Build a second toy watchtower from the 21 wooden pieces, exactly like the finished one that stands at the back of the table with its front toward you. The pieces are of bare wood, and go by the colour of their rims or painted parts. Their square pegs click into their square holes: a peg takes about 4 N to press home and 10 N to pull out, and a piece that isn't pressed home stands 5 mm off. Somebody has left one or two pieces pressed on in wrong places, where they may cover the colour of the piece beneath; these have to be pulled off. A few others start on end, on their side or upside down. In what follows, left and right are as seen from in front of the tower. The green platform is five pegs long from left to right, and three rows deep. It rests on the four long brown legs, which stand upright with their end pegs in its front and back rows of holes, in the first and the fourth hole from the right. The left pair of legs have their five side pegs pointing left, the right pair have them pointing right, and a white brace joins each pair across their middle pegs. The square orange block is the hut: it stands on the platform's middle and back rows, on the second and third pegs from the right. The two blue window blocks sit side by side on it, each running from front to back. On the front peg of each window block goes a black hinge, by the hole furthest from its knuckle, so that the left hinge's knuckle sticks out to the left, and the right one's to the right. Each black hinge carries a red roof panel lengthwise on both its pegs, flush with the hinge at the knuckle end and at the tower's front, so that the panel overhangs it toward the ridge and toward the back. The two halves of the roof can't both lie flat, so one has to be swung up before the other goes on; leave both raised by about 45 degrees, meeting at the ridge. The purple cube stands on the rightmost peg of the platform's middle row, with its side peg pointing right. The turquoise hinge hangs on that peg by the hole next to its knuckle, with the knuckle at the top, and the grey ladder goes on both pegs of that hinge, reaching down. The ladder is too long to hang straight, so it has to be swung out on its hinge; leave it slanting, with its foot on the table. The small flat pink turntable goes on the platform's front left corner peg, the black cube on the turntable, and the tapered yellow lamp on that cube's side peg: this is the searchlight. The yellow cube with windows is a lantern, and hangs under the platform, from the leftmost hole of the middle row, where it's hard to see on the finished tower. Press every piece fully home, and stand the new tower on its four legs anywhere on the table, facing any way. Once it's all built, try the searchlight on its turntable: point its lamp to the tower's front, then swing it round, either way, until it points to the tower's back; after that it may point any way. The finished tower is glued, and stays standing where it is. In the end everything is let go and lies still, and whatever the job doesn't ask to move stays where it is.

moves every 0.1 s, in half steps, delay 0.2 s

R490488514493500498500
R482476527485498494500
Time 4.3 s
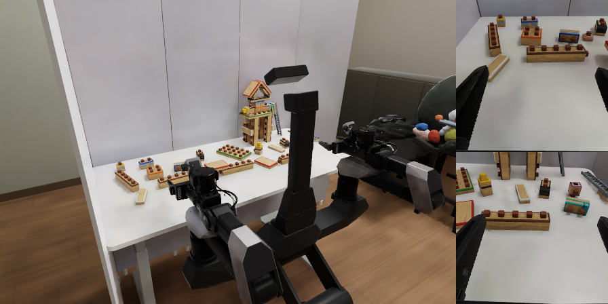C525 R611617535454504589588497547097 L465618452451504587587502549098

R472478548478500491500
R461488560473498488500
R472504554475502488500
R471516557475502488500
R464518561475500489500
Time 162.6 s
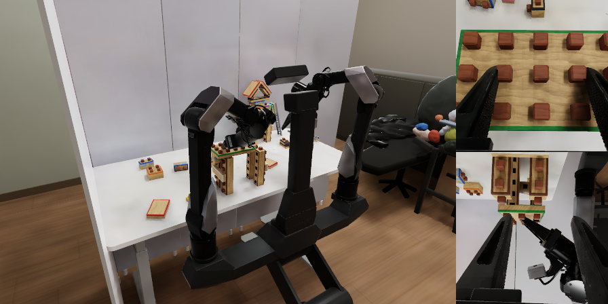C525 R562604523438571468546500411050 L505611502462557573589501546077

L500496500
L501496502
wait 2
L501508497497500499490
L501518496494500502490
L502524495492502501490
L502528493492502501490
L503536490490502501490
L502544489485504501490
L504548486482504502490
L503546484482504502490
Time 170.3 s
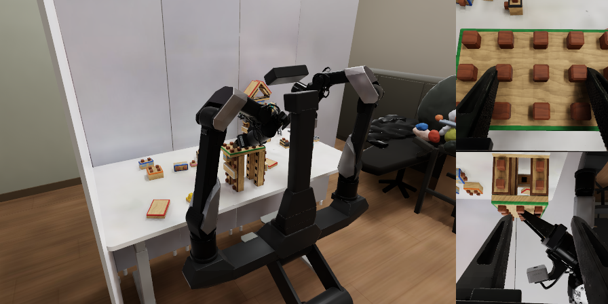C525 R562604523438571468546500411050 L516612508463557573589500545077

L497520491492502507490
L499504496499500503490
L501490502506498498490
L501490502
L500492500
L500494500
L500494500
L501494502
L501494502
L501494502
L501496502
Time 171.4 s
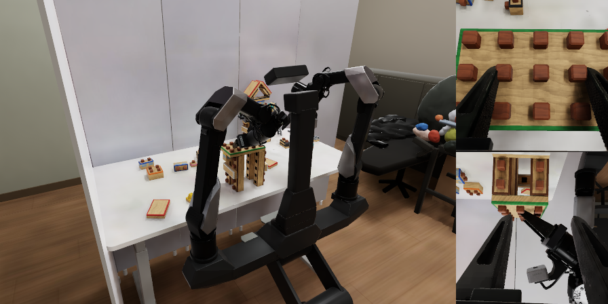C525 R562604523438571468546500411050 L516612508463557573589501545077

L501496502
L501496502
L501496502
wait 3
L502500499
L502504499
L502504499499500498514
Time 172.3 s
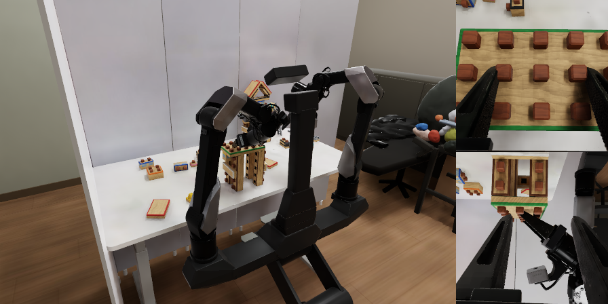C525 R562604523438571468546500411050 L516612508462557573589501545077

L501504497500500500509
L501504497498502501507
L502514495494504502500
L502518495492504503500
L501516496492502503500
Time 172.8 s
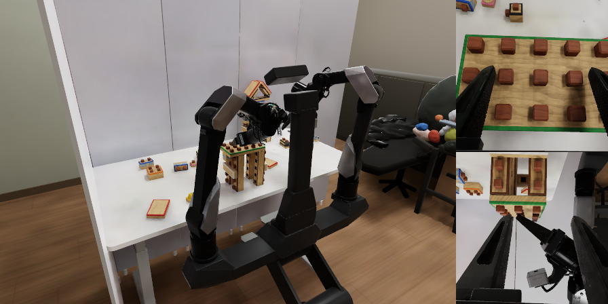C525 R562604523438571468546500411050 L516610508462555575588497547086

L501510496
L499506498
L507482489498502501500
L513460476500504500500
L513454494499512498488
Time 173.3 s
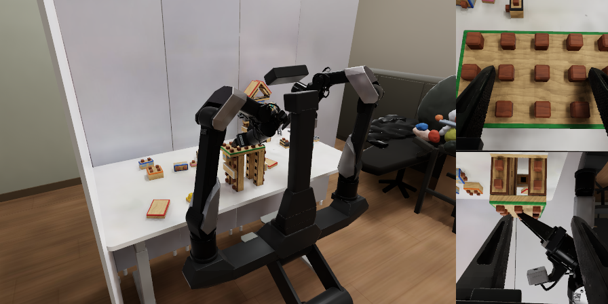C525 R562604523438571468546500411050 L515611507462557573589500546086

L505460515497520499488
L488474546497524499482
L476484565497528499488
L465498571496526499494
L463504572494526500500
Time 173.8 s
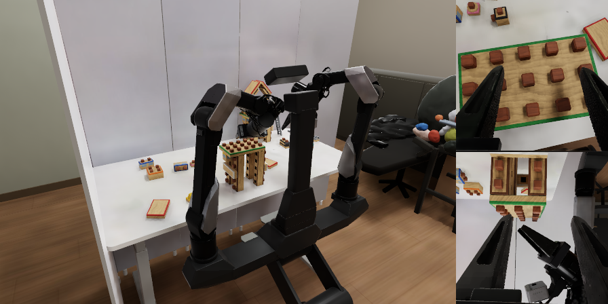C525 R562604523438571468546500411050 L518604511476559577596503528067

L470504548496516501500
L468506549496516501500
L471512558492528503500
L469508546496514501500
L467508545498516501500
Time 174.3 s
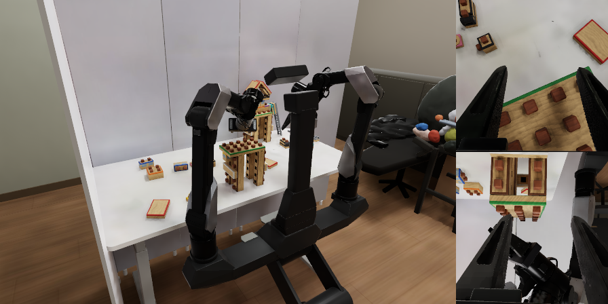C525 R562604523438571468546500411050 L514604524495563577600505503064

L473514551494530502500
L456520562494530502500
L455530560492530503500
L454536552491530503500
L455538547491530503500
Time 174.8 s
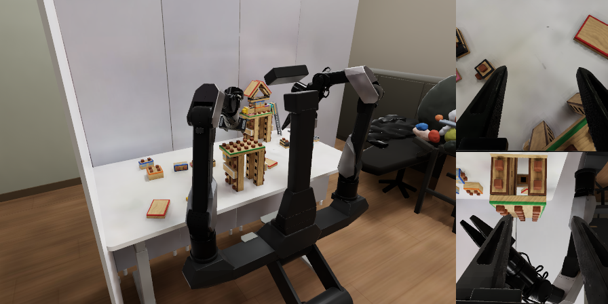C525 R562604523438571468546500411050 L508608536514567573597506476064

L453544541491530503500
L453550535492530501500
L451556529490530501500
L450560526491532503500
L450562521491532503500
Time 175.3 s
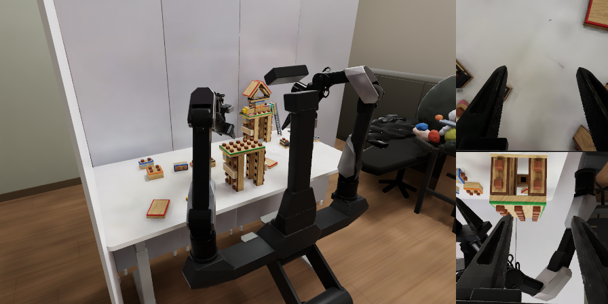C525 R562604523438571468546500411050 L500619546534572561584506447064

L451566517490530501500
L466544512494516500500
L467542509494514502500
L472540505494522502500
L469538508496520499500
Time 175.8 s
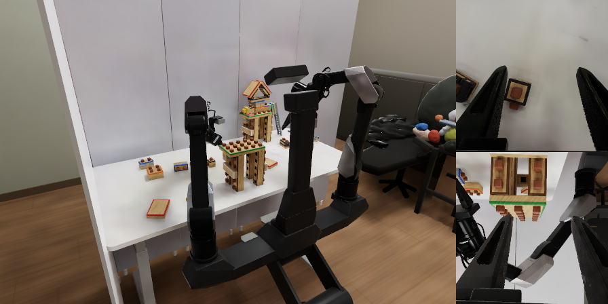C525 R562604523438571468546500411050 L491633549546577545568503427064

L475530507496508499500
L480524505496506501500
L484518501498510501500
L482518504498510501500
L482522502496506501500
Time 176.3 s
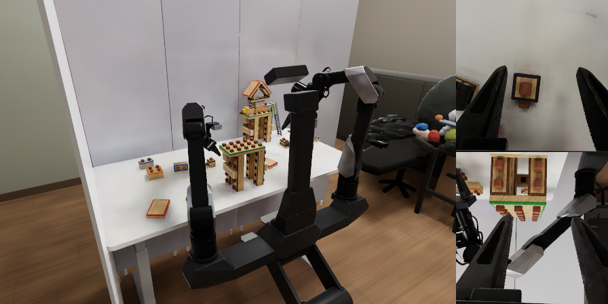C525 R562604523438571468546500411050 L488640550551578536556502417064

L486518503498506501500
L486512503498506501500
L486510503498504501500
L486514503500504500500
L488512502499504498500
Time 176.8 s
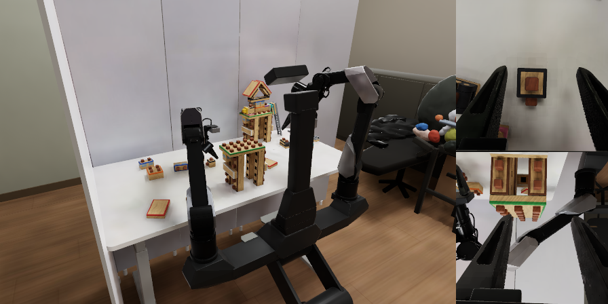C525 R562603523438571468546500411050 L485644550552579531550501413064

L490506501
L492500503
L496498499
L496498499
L496500499
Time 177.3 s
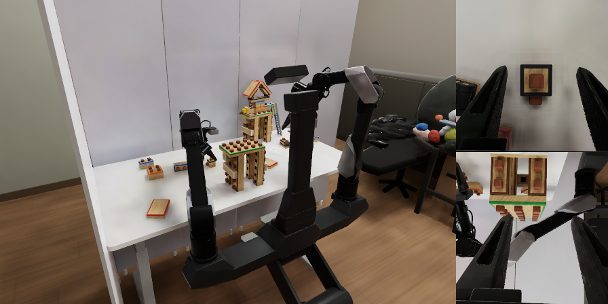C525 R562603523438571468546500411050 L484646550554579529548500412064

hold
hold
hold
hold
L501514504
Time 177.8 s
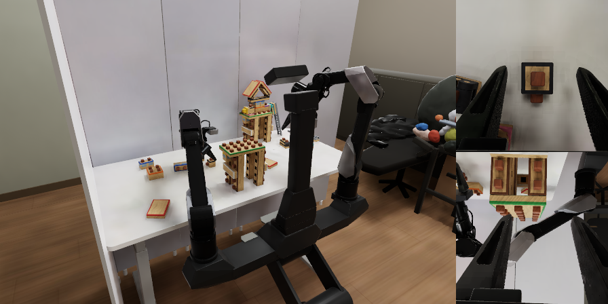C525 R562603523438571468546500411050 L483646550554579529548500412064

L500528506500502500500
L504536505
L508542504
L511534501
L513526500
L510516499496500499460
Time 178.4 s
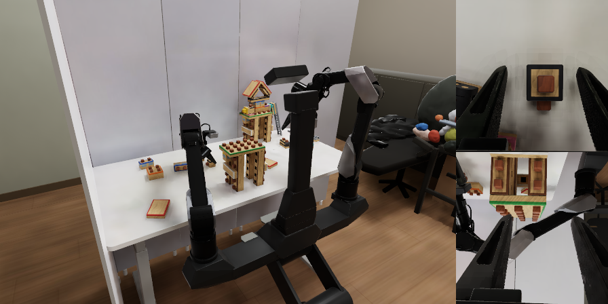C525 R562603523438571468546500411050 L483651552554579530548501412064

L510508499496500501460
L506504500498500501460
L506502500500500500468
L506502498500500500470
L504504499498500501470
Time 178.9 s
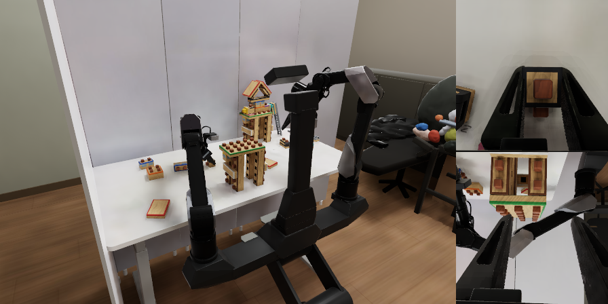C525 R562603523438571468546500411050 L484654552554579529548500412031

L506502498498500501470
L497478499500496500490
L491454499500490500490
L484452497502482499490
L477456500505474502490
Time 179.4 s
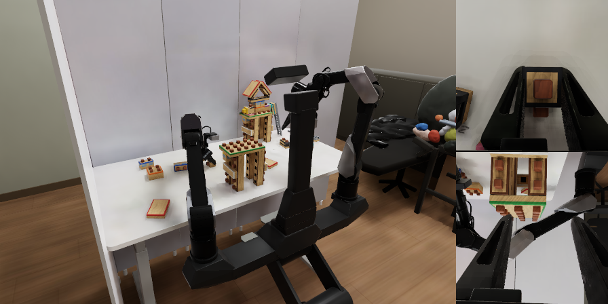C525 R562603523438571468546500411050 L485653551553580529550498413031

L474476492503468501490
L470490487500466500490
L468494486498464501490
L466494486500462500490
L468492488503464501490
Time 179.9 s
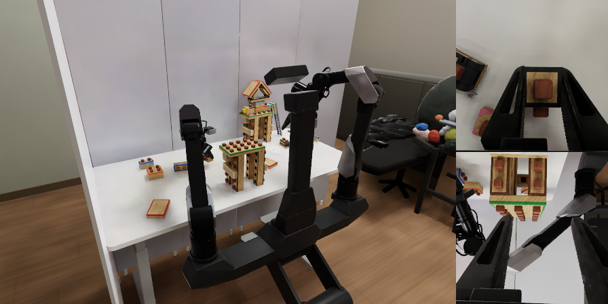C525 R562603523438571468546500411050 L480646551544579542569499428031

L468492486501464502490
L468492488500464500490
L469492489500462500490
L466494488501462502490
L468494488501464502490
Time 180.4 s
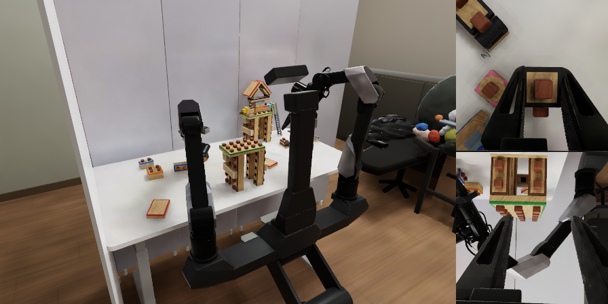C525 R562603523438571468546500411050 L473645549528580554589499454031

L471492489502464499490
L471492489502464499490
L471492489501464502490
L473492488501464502490
L473492490500464500490
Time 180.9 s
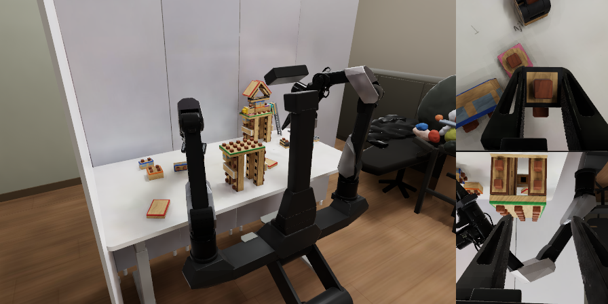C525 R562603523438571468546500411050 L465644547509580560599499486031

L475492489500466500490
L485494494503480501490
L488496496503484501490
L485496494500480500490
L485494493500478500490
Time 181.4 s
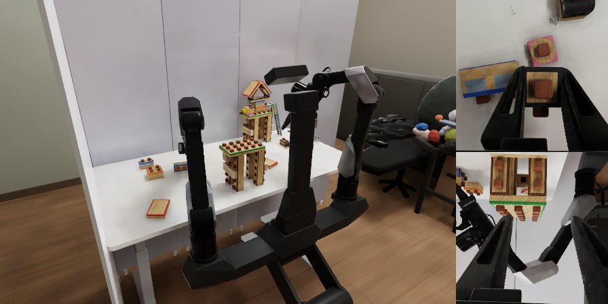C525 R562603523438571468546500411050 L459643545492580560599500513031

L492494494500486500490
L492494496501486502490
L486494496500482500490
L486494496500480500490
L489494498501484502490
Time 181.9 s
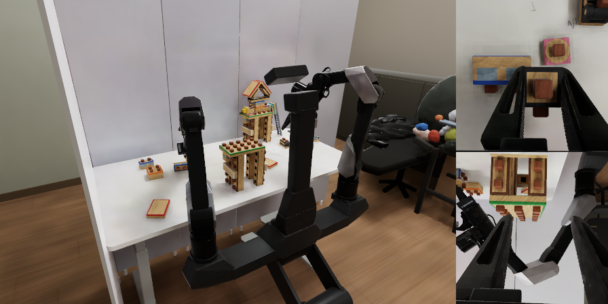C525 R562603523438571468546500411050 L456642543482580558596500529031

L496496499503494501490
hold
hold
hold
L498496501
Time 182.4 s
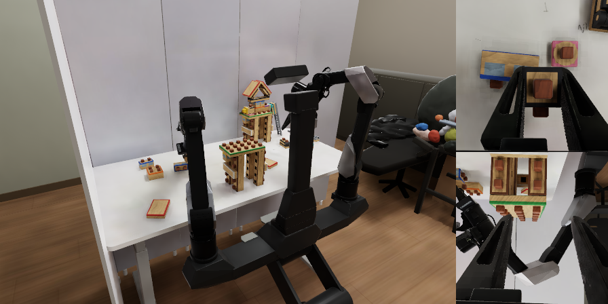C525 R562603523438571468546500411050 L455642543477579556593500537031

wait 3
L507506521
L514512535
L517512537
L516514528
L513508527498502501490
L513506525
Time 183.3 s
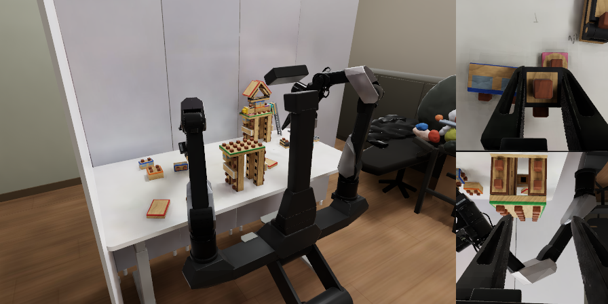C525 R562603523438571468546500411050 L456643548477579557593500537031

L512506523
L510508518
L507506514
L505508509
L504514505
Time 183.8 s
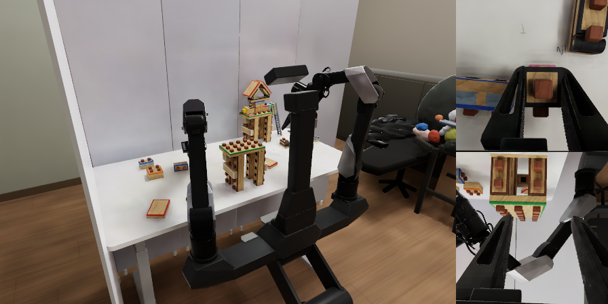C525 R562603523438571468546500411050 L459644553478579557593500536031

L504516501
L504512499
L504508499
L503504501
L503504501
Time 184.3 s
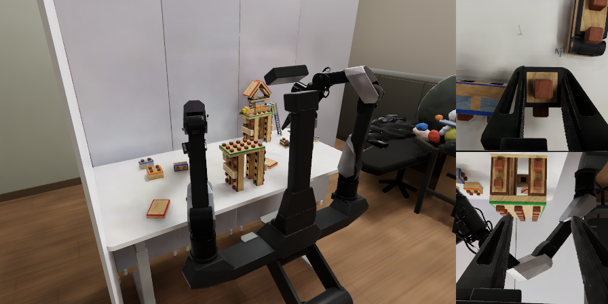C525 R562603523438571468546500411050 L459645553478579557593500536031

hold
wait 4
L500500500499500498490
L500506500
L498510501
L498512501
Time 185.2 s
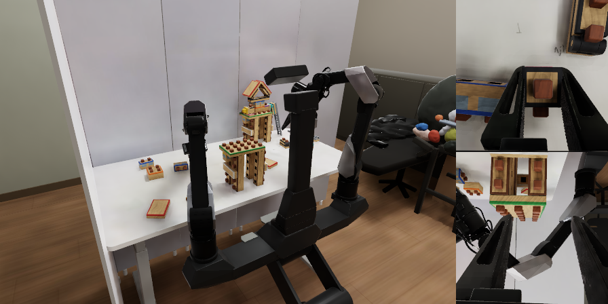C525 R562603523438571468546500411050 L459646553478580556593500536031

L499512498
L499508498
L499506496
hold
hold
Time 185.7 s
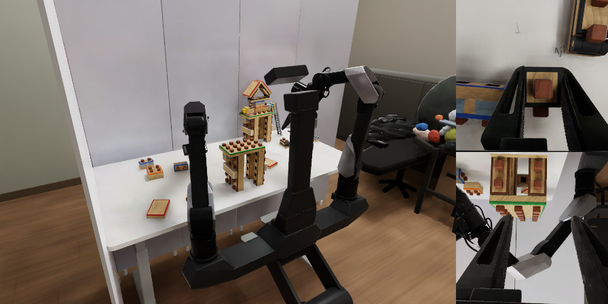C525 R562603523438571468546500411050 L459648554478579557593500536031

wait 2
L501508496497500499490
L502516493496500499490
L501520491
L501526489493500498490
L501534485489500499490
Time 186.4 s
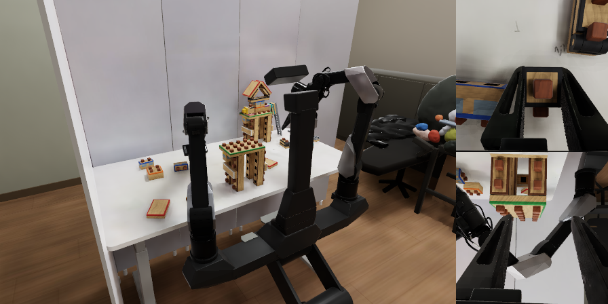C525 R562603523438571468546500411050 L459648554478579557593500536031

L504542482487500498490
L504544480487500498490
L503540478487500498490
L504546475484502497490
L504550473482502498490
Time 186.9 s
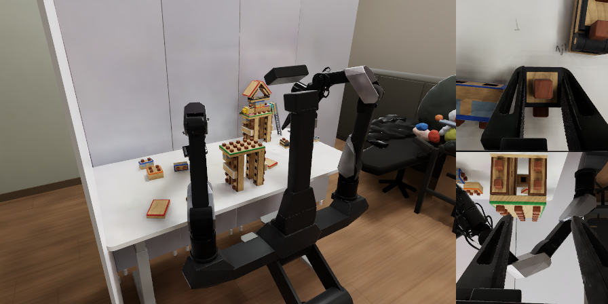C525 R562603523438571468546500411050 L459650554478579556593500536031

L507554470480502496490
L508560468480502496490
L507560466480502496490
L507560466480502496490
L508560468480502496490
L508558468478502497490
L508558468478502497490
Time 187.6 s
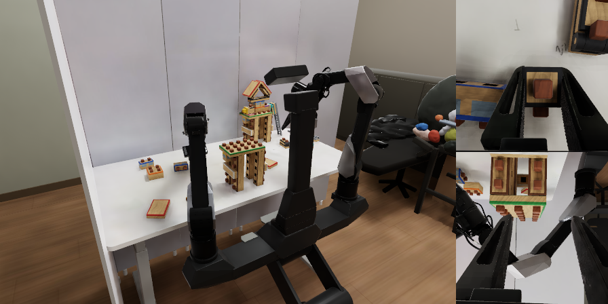C525 R562603523438571468546500411050 L459650553478579557593500537031

L508560468480502496490
L505558466480500496490
L505558466480500496490
L508558468478502497490
L508558468478502497490
L505560466480502496490
L505560466480502496490
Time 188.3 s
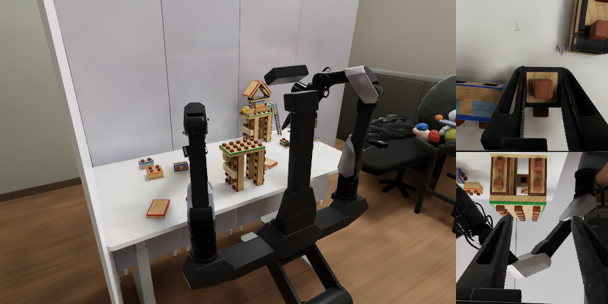C525 R562603523438571468546500411050 L459650554478579557593500537031

L508558468480502496490
L508560468478502497490
L508558468478502497490
L510528461480502496490
L512496456480502496490
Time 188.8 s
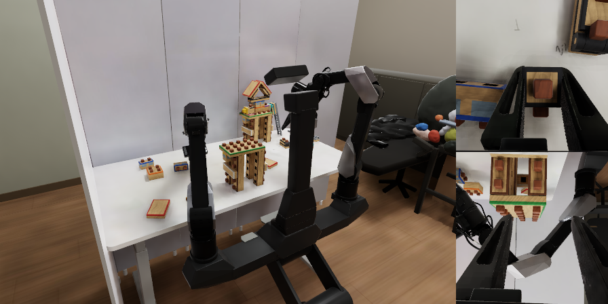C525 R562603523438571468546500411050 L459650553478579557593500537031

L515468451480506496490
L515440463489508499490
L523416475502518499490
L531402474508526499490
L536404464506530500490
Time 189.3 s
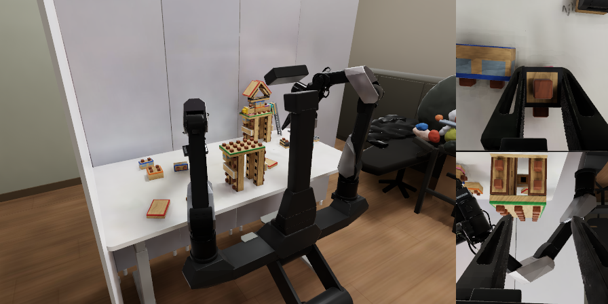C525 R562603523438571468546500411050 L462646544482587547595502532031

L541412454504534499490
L545418451504538499490
L543420452504538499490
L543424452504538499490
L541426454504536499490
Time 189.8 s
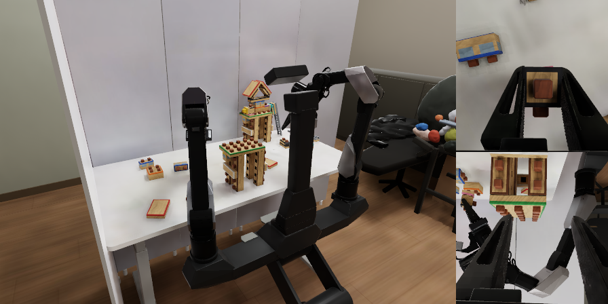C525 R562603523438571468546500411050 L471625535498585553600500504031

L542428456506536498490
L542432456506538498490
L543440454506538498490
L542444456506536498490
L541452454504536499490
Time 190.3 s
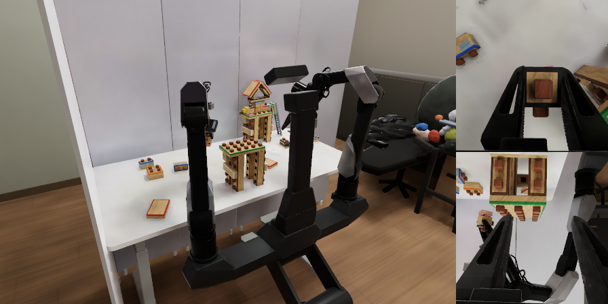C525 R562603523438571468546500411050 L482610523517584552596498471031

L541456454504538501490
L543462454506538498490
L543466454506538498490
L543472452504538499490
L543476454504538499490
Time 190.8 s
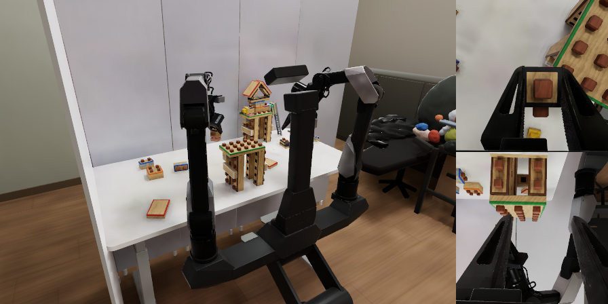C525 R562603523438571468546500411050 L492600512535582545581498441031

L543482454504536499490
L540486457504534499490
L526490470504522499490
L521498474502518499490
L521502474502520499490
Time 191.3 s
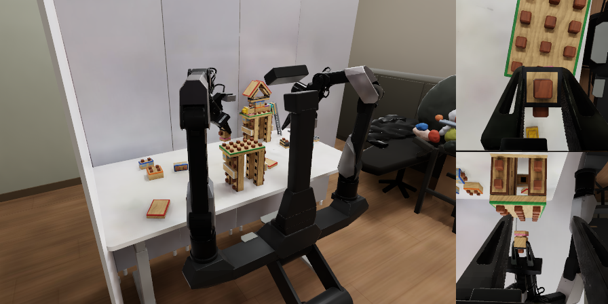C525 R562603523438571468546500411050 L502596501548580535560499420031

L521504474500518500490
L513502483500512500490
L511506488500508500490
L509510490500508500490
L509512490502508499490
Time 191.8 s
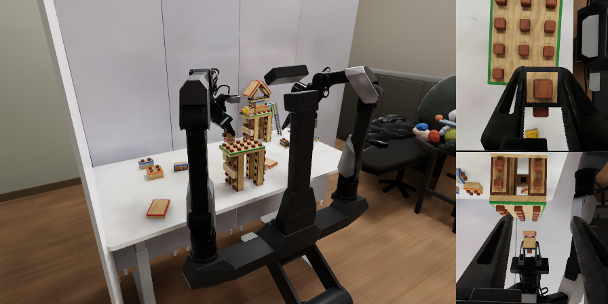C525 R562603523438571468546500411050 L506597497553580530549500413031

L508512491501506497490
L507512489502506499490
L506510492500506500490
L504504494
L503502497
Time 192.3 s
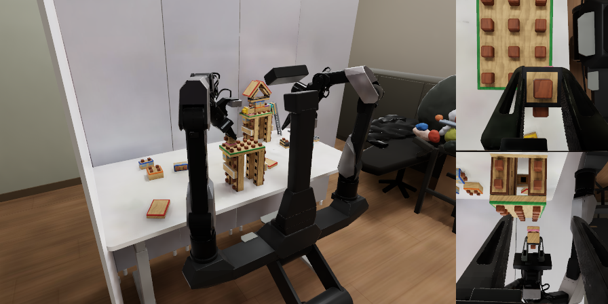C525 R562603523438571468546500411050 L507600495554579527545499411031

hold
hold
hold
hold
L501504502
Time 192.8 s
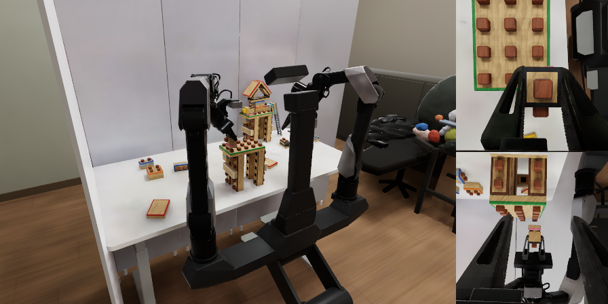C525 R562603523438571468546500411050 L508600495555579526544499410031

L501510504501498502490
L501510502
L500506500
hold
L498506501
L498512501
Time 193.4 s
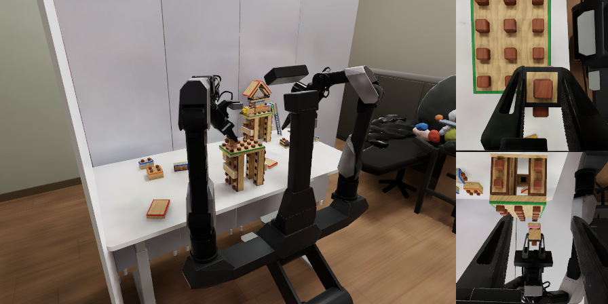C525 R562603523438571468546500411050 L508601495555579527544500410031

L497512499
L497510499
L497506499
L498506501
L498504501
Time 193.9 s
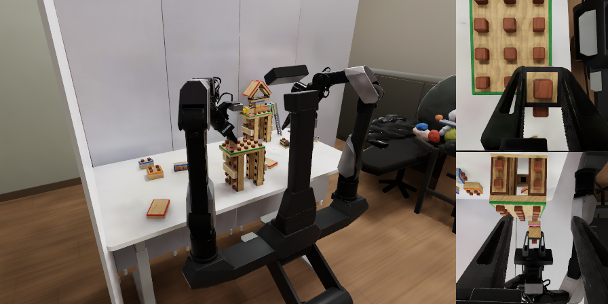C525 R562603523438571468546500411050 L508603495555579527544501410031

L498504501
L498504501
L498504501
L498504501
L498504501
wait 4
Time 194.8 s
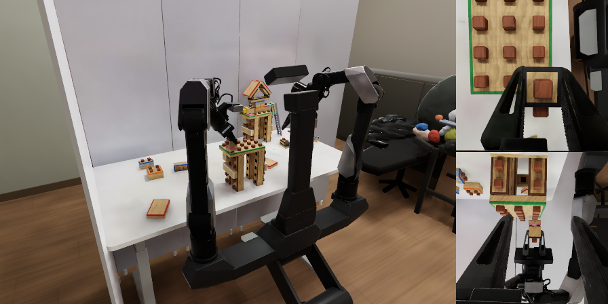C525 R562603523438571468546500411050 L508604495554579527544500410031

hold
L499506498498500501490
L499514498496500501490
L497516497
L497516497494500502490
L496522495492500503490
L496528493491498505490
L495528491489498506490
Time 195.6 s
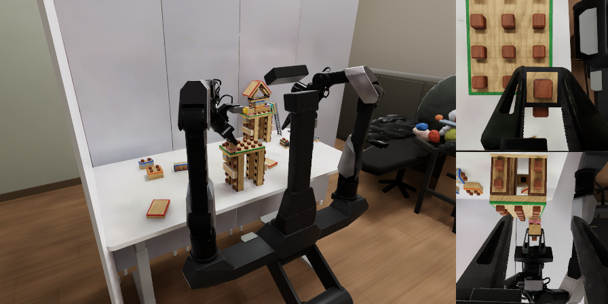C525 R562603523438571468546500411050 L508605495554580527545500410031

L492530488487500506490
L492528490487500506490
L492528490487498506490
L496520493491500503490
L497512497496500501490
L499504498498500501490
L503496501502502499490
L502494499
L502494499
L500494500
L500494500
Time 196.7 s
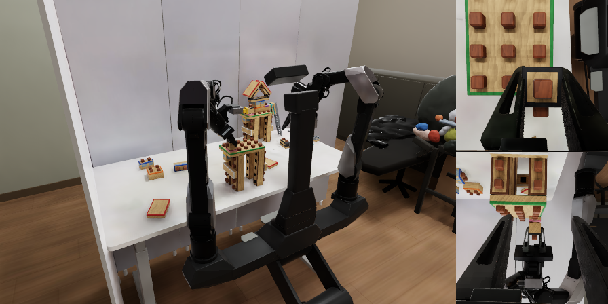C525 R562603523438571468546500411050 L508606495554580527545500411031

hold
hold
hold
hold
R490496501510488503512 L502500499
R480492503520476508512 L504502499
